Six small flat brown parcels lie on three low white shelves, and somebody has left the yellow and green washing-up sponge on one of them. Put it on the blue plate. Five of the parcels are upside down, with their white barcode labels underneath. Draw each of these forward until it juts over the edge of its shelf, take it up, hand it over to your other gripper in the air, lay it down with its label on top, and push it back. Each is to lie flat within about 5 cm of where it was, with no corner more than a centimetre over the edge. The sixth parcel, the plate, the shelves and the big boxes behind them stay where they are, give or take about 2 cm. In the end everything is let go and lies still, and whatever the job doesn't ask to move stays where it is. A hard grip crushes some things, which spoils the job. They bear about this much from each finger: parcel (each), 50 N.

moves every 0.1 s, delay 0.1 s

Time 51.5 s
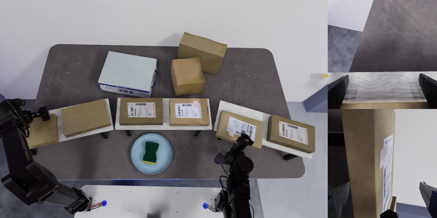C565 R595723321529526592508403525092 L364726347486577562597499524091

R494511479480500506500 L507504470
R497501487483500504500 L506505479497501498500
R500492494487500503500 L504506486497501498500
R504491507491500502500 L503504493497501499500
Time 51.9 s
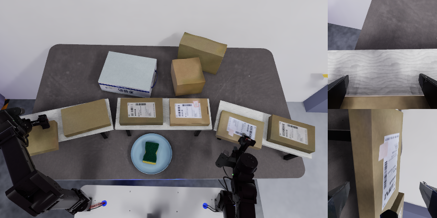C565 R593719317528543586513410541092 L366725339486577562597498524091

R506494517492499502500 L502502495
R507500526494498502500 L500489498
R508502532497498501500 L499476501
R507504531 L496467488497508503483
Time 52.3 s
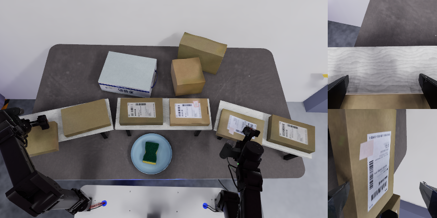C565 R597716324527550582516413547092 L366722338487579560597498524091

R507503527 L494466471495515505483
R503503516 L499476447495527508490
R500503507 L505483434497536511500
R495503491 L514490431504542517500
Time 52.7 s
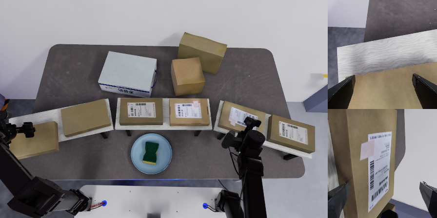C565 R600716333527550582516413547092 L363711324493581559600506503075

R492502480499497500500 L520491434512545523500
R479500474501489503483 L522494447520541532500
R466498474502481505483 L519496459525535539500
R448491489506470507491 L511502474524525545500
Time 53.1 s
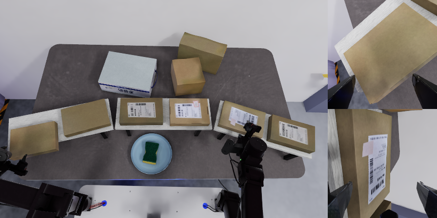C565 R595712327521544587513410542080 L368709299500570572584539463074

R437487503508463508500 L504509482523516548500
R430483508510459508500 L498515491518509544500
R428479507512458507500 L496518497515504539500
R428479500513458507500 L498517502511502530500
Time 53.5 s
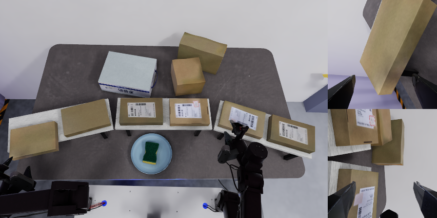C565 R573704328476531592505406533076 L370716292482544588544584467074

R430479494513458506500 L499514504509502523500
R433481484513458506500 L502511507509502517500
R437484477512458505500 L505509509509502513500
R442487469511458505500 L509504510509503511500
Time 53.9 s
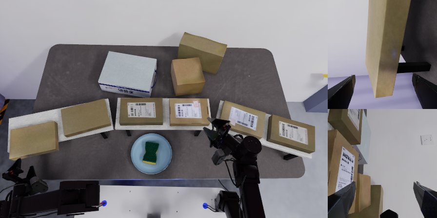C565 R548694326430511571500401515076 L371723293473528592518595476074

R447491464511458504500 L511501510508503509500
R460495466509465503500 L513498510507504507500
R471500471506472502500 L513497508507504505500
R485503482502484501500 L509497505505503503500
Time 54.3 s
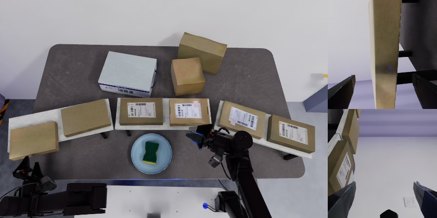C565 R530689315405499530501400499076 L375725297474517595505599484074

R494505492499493500500 L505497503503502501500
R498506497497498499500 L503498501
R499507499496499499500 L502499501
R499507499496499499500 L502500500
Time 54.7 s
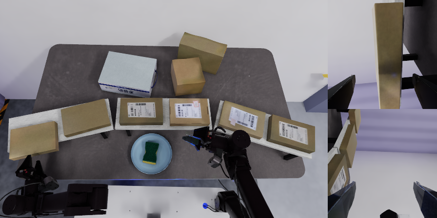C565 R527688312402497521502400495076 L377724298475513596502599487074

R499507499496499499500
R499507499496499500500
R499505499497499500500
R500504499
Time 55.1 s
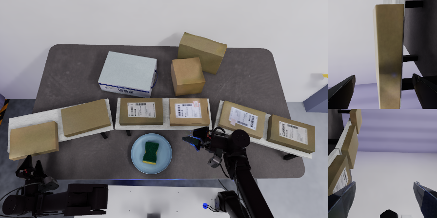C565 R527689312402498520501400497076 L377724298476513596502599488074

R500503500
hold
hold
hold
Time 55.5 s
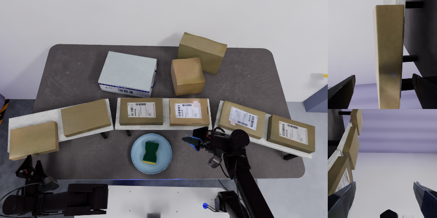C565 R527690312402498520501400498076 L377724298476513596503599488074

hold
L498500505
L497501509
L492501519
L488500527
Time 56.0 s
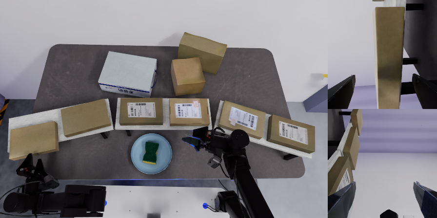C565 R527690312402498520501400499076 L377725301478513597504599488074

L487498526
L488497522501497502500
L492496513501498502460
L494496505501498502460
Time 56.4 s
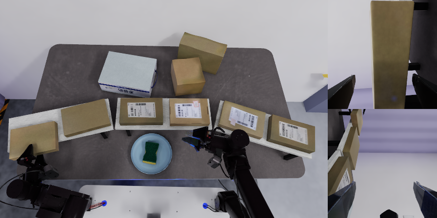C565 R527690312402498520501400499076 L374726310478513597505599487067

L496495502500499501461
L497494501500499501480
L497481502500500502489
L498469503500500502490
